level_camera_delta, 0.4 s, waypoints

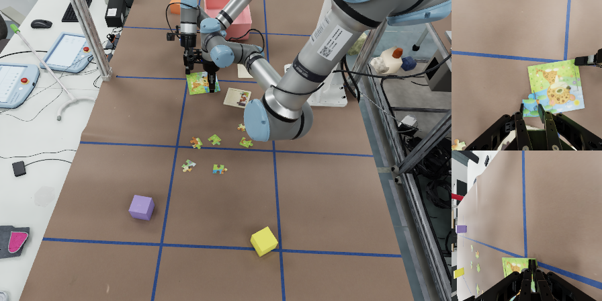R -163 998 1143, -4 82 -57, 6 57 82, 5. L -43 976 1016, 0 100 0, -5 0 100, 39. Camera 1017, 2 82 57, 100 -2 0

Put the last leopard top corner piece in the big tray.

R502502501501501499499 L501522541500482500490
